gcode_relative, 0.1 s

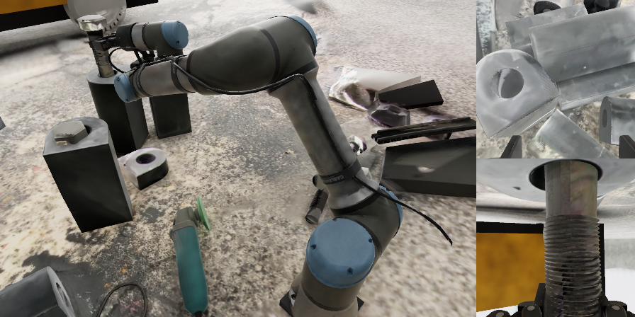R 910 -372 395, 89 41 -20, -42 91 0, 43. L 368 455 415, 44 0 -90, 2 -100 1, 88. Camera -113 -16 713, 57 -54 -63, -69 -72 0

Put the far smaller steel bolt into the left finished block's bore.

T1 G91 G1 X0.0 Y0.0 Z-5.5 A0.0 B0.0 C0.0 S2.8
